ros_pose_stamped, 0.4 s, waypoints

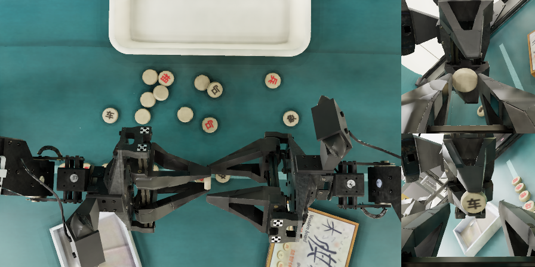R -33 -16 137, 0 100 -2, 71 -1 -71, 44. L -32 7 142, -1 -100 1, -70 0 -71, 21. Camera -10 2 863, 5 1 -100, 2 -100 -1
right_pose: {position: {x: -0.0327, y: -0.0161, z: 0.1374}, orientation: {x: -0.660, y: -0.275, z: -0.265, w: 0.647}}
right_gripper: {position: 0.0443}
left_pose: {position: {x: -0.0324, y: 0.0069, z: 0.1421}, orientation: {x: 0.264, y: -0.653, z: 0.656, w: 0.271}}
left_gripper: {position: 0.0215}

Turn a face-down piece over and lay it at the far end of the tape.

right_pose: {position: {x: -0.0303, y: -0.0112, z: 0.1421}, orientation: {x: -0.655, y: -0.275, z: -0.271, w: 0.650}}
right_gripper: {position: 0.0448}
left_pose: {position: {x: -0.0324, y: 0.0068, z: 0.1421}, orientation: {x: 0.265, y: -0.653, z: 0.656, w: 0.272}}
left_gripper: {position: 0.0104}
